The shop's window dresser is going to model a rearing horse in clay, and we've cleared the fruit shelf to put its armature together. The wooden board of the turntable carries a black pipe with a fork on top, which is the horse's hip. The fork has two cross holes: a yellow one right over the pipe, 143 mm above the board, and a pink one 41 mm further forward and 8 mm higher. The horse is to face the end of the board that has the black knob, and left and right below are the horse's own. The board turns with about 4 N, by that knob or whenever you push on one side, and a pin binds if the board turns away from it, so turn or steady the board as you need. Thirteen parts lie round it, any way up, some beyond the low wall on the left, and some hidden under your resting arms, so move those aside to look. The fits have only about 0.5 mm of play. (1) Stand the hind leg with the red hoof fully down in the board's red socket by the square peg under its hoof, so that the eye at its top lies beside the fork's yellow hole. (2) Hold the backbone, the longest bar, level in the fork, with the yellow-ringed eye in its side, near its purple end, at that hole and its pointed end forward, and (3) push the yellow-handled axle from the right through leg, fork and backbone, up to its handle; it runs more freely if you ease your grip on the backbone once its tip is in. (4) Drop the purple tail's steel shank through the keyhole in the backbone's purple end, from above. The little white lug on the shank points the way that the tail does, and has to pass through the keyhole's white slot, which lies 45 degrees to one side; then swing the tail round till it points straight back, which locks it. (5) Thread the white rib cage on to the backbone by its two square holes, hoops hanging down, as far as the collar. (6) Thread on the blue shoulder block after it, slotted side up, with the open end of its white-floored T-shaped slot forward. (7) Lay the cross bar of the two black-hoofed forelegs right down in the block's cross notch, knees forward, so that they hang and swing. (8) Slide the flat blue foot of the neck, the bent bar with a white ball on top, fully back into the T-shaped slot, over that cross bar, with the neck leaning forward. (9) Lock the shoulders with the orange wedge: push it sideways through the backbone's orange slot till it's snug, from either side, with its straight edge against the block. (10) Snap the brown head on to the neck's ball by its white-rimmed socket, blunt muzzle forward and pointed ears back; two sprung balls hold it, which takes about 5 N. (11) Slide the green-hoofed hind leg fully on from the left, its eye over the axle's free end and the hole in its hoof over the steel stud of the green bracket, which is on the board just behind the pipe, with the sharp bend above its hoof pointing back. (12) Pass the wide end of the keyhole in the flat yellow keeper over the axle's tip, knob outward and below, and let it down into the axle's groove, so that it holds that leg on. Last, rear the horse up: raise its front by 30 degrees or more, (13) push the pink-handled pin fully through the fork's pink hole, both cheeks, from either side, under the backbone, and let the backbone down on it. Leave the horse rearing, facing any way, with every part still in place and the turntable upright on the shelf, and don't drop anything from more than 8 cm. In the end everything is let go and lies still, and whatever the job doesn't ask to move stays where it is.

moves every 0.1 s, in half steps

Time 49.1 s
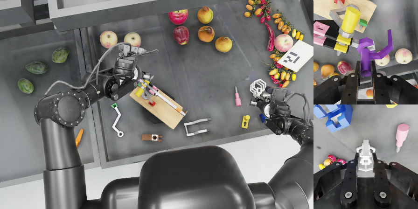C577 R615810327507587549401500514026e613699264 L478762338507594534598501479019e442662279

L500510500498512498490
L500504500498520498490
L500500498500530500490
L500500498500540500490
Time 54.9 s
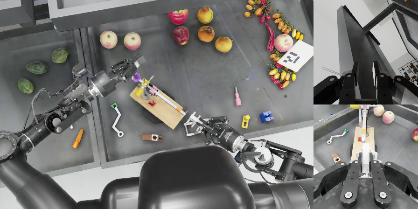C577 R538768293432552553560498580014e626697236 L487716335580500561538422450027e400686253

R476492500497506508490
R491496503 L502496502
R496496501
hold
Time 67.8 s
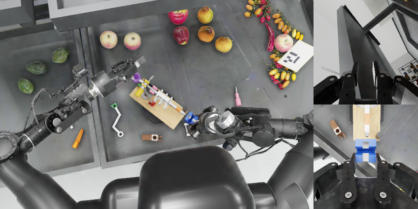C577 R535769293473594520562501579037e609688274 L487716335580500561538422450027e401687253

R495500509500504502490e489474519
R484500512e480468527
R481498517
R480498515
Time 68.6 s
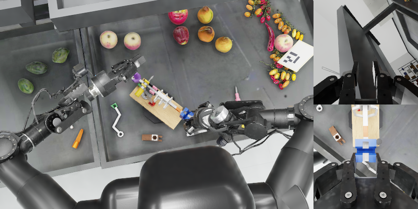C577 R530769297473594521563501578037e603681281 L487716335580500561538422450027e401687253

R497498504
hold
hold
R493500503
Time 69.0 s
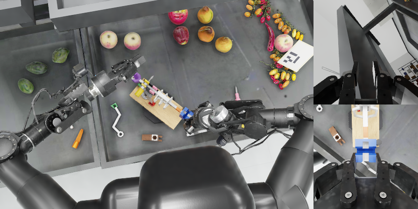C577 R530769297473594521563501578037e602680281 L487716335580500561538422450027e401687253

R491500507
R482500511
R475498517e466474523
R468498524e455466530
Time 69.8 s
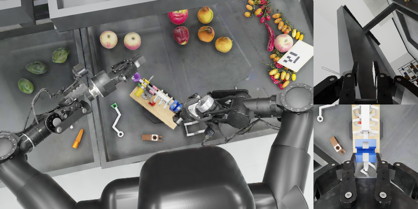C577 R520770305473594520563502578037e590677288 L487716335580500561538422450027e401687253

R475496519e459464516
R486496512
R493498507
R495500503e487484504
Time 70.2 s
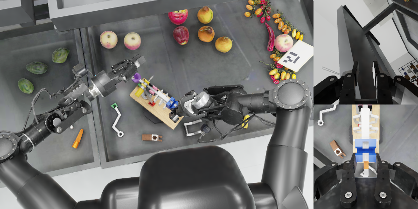C577 R517769307473594520563501578037e585673290 L487716335580500561538422450027e401687253

Re490484502
hold
hold
hold
R498500500500500502514
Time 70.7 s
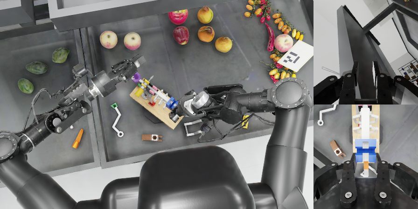C577 R517769307473594520562501578037e584671290 L487716335580500561538422450027e401687253

R498500500500500502509
R500500500500500500507
hold
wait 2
R502494498
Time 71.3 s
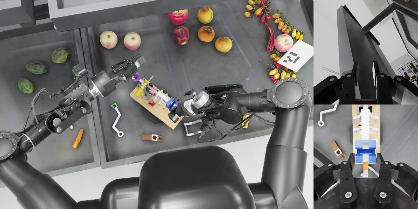C577 R517769307473594520562502578045e584671290 L487716335580500561538422450027e401687253

R505488497
R509474493
R514466488500496498500e503450496
R532474476499484494500e501440496
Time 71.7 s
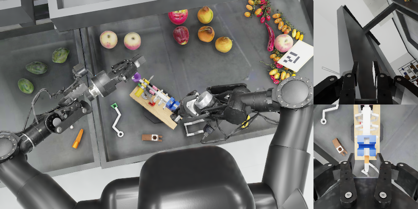C577 R519765305473595518560502580045e585666289 L487716335580500561538422450027e401687253

R547484467498474488500
R567516457497462479477
R574544452496450475477
R579574461492448471485e466504509
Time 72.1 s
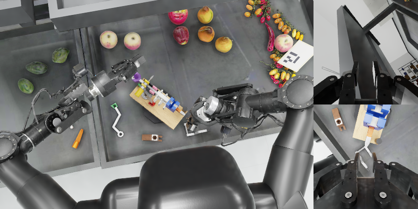C577 R533770297484598509533497594024e585662289 L487716335580500561538422450027e401687253

R577594475492448471500e443518516
R566604502496450473500
R559614513496454475500
R547616523495462477500
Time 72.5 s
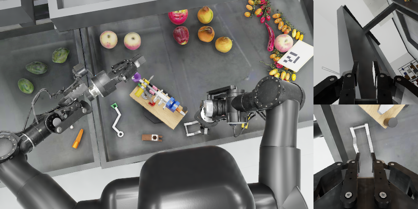C577 R546791298500600503497497600023e573671291 L487716335580500561538422450027e401687253

R541616526495466481500
R529602525496474485500
R524586518498480488500
R513558508499488494500e494564483
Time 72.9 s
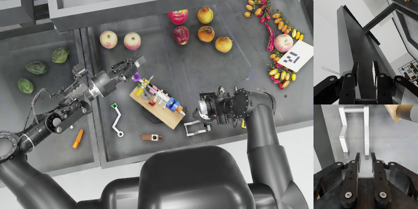C577 R552810303510599502479500598023e564687289 L487716335580500561538422450027e401687253

R508538501e510544487
R502518498
R500506498
R496500497
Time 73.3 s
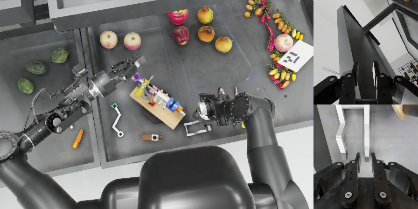C577 R553814303511599502479501598023e565693287 L487716335580500561538422450027e401687253

R496500497
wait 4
R500508500
R500514500
R504526501
R506536501
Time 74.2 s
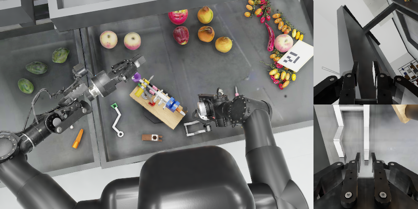C577 R552817303510599502478500598023e565696286 L487716335580500561538422450027e401687253

R506538499
R507534497e505542479
R506524499e511532483
R505514497
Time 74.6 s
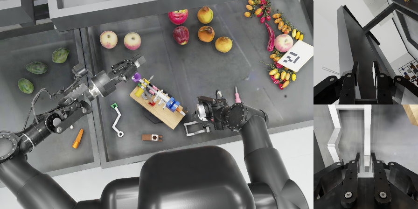C577 R553823303510599502478501598022e565703282 L487716335580500561538422450027e401687253

R506506501500502500478
R502502500500500500478
R502500500500500500489
R502500500500500500490
R502500500500500500490
R502500500500500500490
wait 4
R500492500 L488512496497498504507
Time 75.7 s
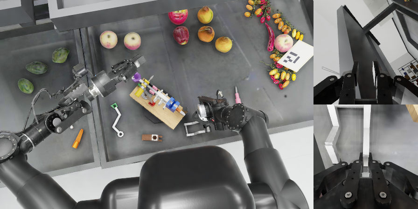C577 R553823303510599501478501598011e565703282 L487716335579500561538422451028e400686253

R500484500 L477524492495496507507
R500468500502502502490 L453550487491494517500
R500456498503504507490 L436570482488490525500
R505446491505510521490 L414590477483486532500
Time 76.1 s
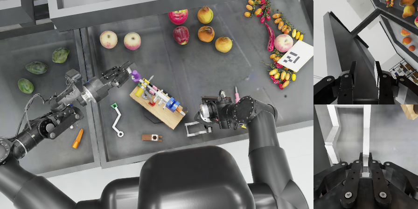C577 R553817302505600503480498598011e572696285 L477727332575515565551425459034e397684249

R510440485507516533490 L403600471481484534500e471488453
R518442476509526548490e646456481 L397604470481484536500e476492456
R514446472511530558490e657474453 L400604469481484536500
R513452470513534563490 L401602469481484536500
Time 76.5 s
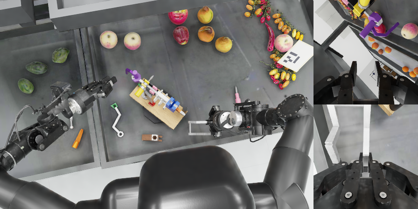C577 R554805298469594514500485599011e598688281 L456749327559542568573437476034e392682241

R502454474513536565490 L401604469481484536500
R488454484513534565490 L400604469483484536500
R477456494513534565490 L398604468483484536500
R461456506513534565490 L400602469481484536500
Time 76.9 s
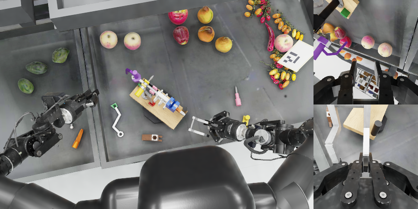C577 R549794297434567535533483593011e611693269 L435771320537564567590456493034e392682240

R450458513513534563490 L401602469481484536500
R434462520513530561490 L403604469481486536500
R426464523511528558490e467590449 L404604467481486536500e515544506
R433474526508522544490e467576453 L407602470483486534500e521552509
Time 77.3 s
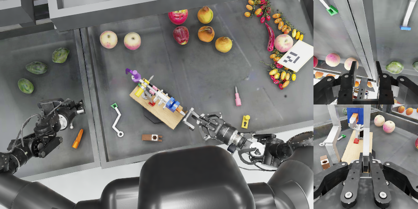C577 R536785302422531555556494583011e608708260 L414792314511579560598481508034e394689242

R446482522505516531490 L411604473483484532500
R467490519503510519490 L430590483486488526500
R478496511501504508490 L449576492489492519500
R491500507e501512480 L468552499492496511500
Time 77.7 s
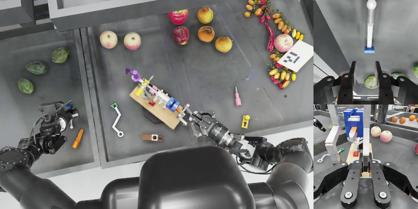C577 R529783305423521560561499579011e603715257 L400809312492585553599499516034e401699245

R495500503e508510475 L486534502495498505500
R504502503 L495516503
R504502501 L500506498
hold
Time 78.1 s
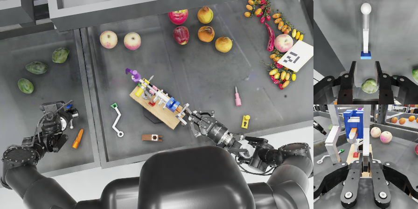C577 R529783305423520560561500579011e604716254 L399812312490585551599501517034e404702247

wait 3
R498500502
R497500504502498500490
R489500508
R482498515504498501490e490514488
R470498522e484518487
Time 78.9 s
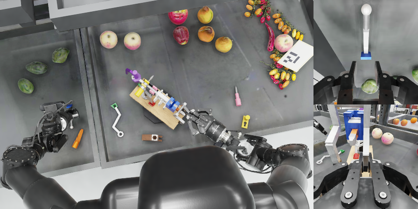C577 R526783308422520559560498580011e602718254 L399812312490585551599501517034e403702247

R470500528
R468502524
R470504522
R480510515
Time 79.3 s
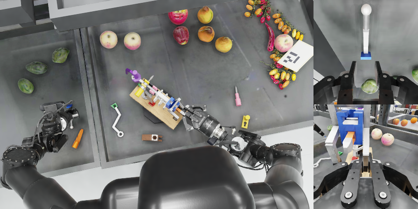C577 R521784312422520559560498580011e598720254 L399812312490585551599501517034e403702247

R486514510e475520488
R493514507e478520483
R500516502
R498512500
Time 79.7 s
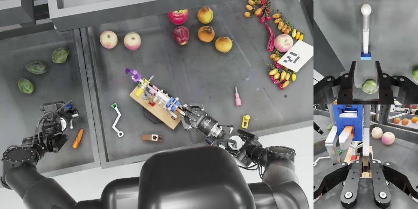C577 R520787313422520559560498580011e594723252 L399812312490585551599501517034e403702247

R498506500
hold
hold
hold
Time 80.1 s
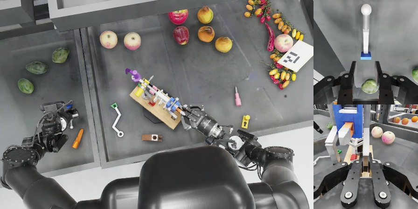C577 R520788313422520559560498580011e593724252 L399812312490585551599501517034e403702247

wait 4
R500504500
R500508500
R500510500
R500512502
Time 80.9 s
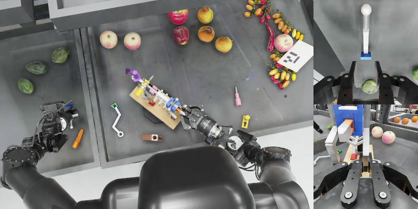C577 R520789313422519559560498580011e591725252 L399812312490585551599501517034e403702247

R500510502
R500508500e484512485
R500504500e490510486
R504504501
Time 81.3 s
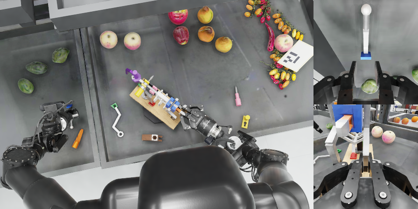C577 R520790313422519560560498580011e589726250 L399812312490585551599501517034e404702247

hold
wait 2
R500502500502500500514 L499506504
R500502500502500500509 L499512508
R500500500500500500506 L500524516
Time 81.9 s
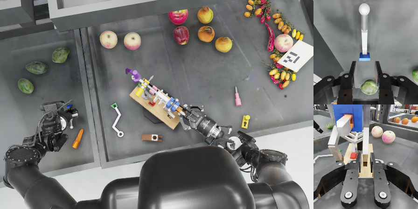C577 R520790313422518560560498580019e588726250 L398814313490585551599501517034e406704247

L499532520
L499530520
L501528518
L502520512
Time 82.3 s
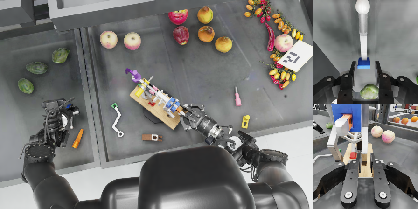C577 R520791313422519560560497580019e589726250 L397819317490585551599501517034e414711250

Re498506488 L503512507
Re498506488 L501504504502500500466
L504502503502500498466
L504500503500500498478
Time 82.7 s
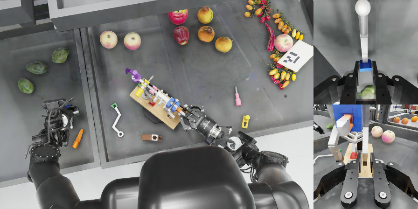C577 R520791313422519560561498580019e589727249 L397820317490585552599501517023e416713250

L504500503500500500478
L504500503500500500478
L504500503
L504500501
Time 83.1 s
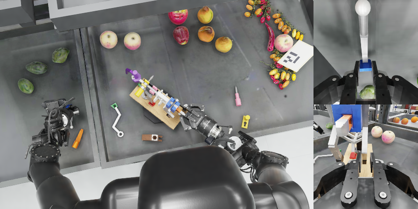C577 R520790313422519560560497580019e589727249 L397820317490585552599501517023e417713250

L504500501
L504500501
hold
hold
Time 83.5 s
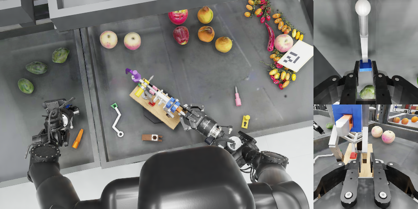C577 R520790313422519560560497580019e589727248 L397820317490585552599501517023e416713250

hold
hold
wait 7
R505500497 L500492500
R511498492 L500484498
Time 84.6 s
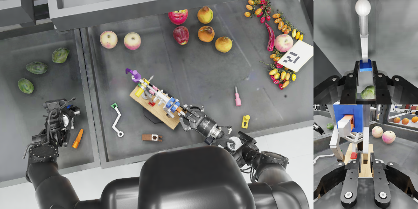C577 R520790312422518559560498580019e590727248 L399820316491586551599500517023e414711250

R528492486 L502462498503498496490
R541486482 L506444499503494494490
R557466486 L526428504503484480490
R566448494499500496500 L547418507505476466490
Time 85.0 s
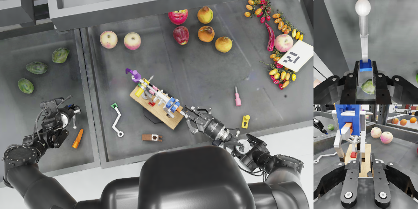C577 R528785310422519559560498580019e600722245 L404809315496586551596489525023e403701247

R553422510499500492505e593444473 L567414510507468453490
R533402521499500492505e584436478 L583416510507460442490
R490388529499500492500 L587418511507456436490
R454394525498498488500 L584424506507456436490
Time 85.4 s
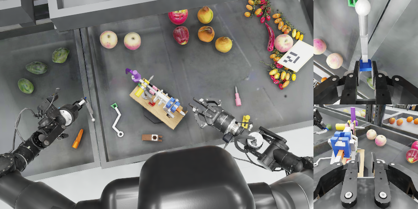C577 R531767313424527559560495580024e615711244 L423791318517580557571450549023e396694240

R416394524500496488500 L580428506506456436490
R397404523500498486500 L578432506506456436490
R380416516501498490500 L574436505506456436490
R373426511501496492500 L573442501506456436490
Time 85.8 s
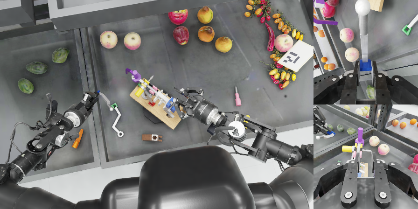C577 R510751318427537558559490580024e610711253 L440776320532564569521424561023e394696232

R368456503499496492500 L567448500505456438490
R363474498501498494500e388554544 L567452498504456436490e517552456
R374500491e389548528 L565456498504456434490e527562454
R390510492498498500500 L563460497504456434490
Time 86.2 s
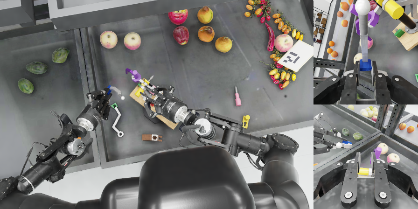C577 R484748317428540557557488581024e591720261 L454764321534544583464425555023e397705224

R426518493 L553470496502460444490
R452510495 L547474497503466450490
R480508499 L533484497501476464490
R494504499 L523490497500484476490
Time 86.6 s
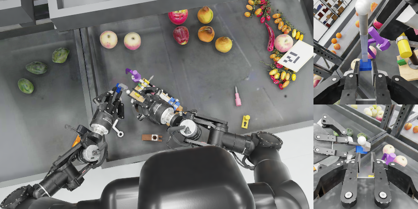C577 R476750316428541556556488582024e582722263 L462759321527532591432440542023e404715219

R500502502 L508496499500492490490
Re499494510
Re500494510 L496504499
R503500505 L496504499
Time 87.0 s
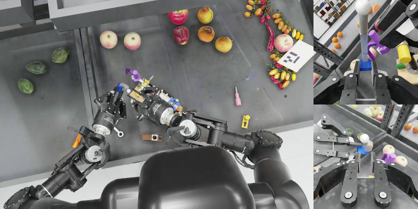C577 R476750316428540556556488582024e582721263 L463758321527531591429442540023e406717219

R504502503 L496504499
L498504500
hold
hold
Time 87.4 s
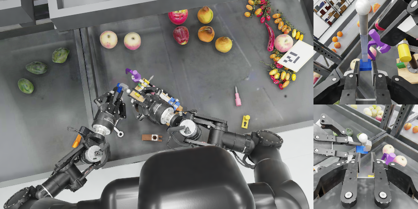C577 R476750316428540556556488582024e582721264 L463758321526532591429442540023e406717219

hold
hold
R497500506500500498500
R493500509501498496500
R486502514
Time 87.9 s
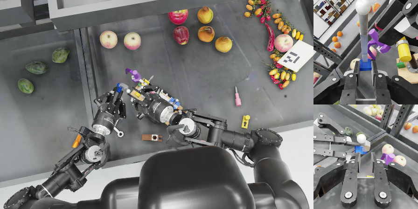C577 R475750317428542556556487582024e581720265 L463758321526532591429442540023e406717219

R481504517500496498500
R477506519
R473508520500498498500e474484524
R475508517e476484523
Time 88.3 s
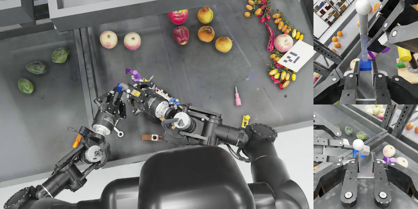C577 R472752321428543554554487583024e578718268 L463758321526532591429442540023e406717219

R480506515
R485506508
R488504502
R492500501500498502476
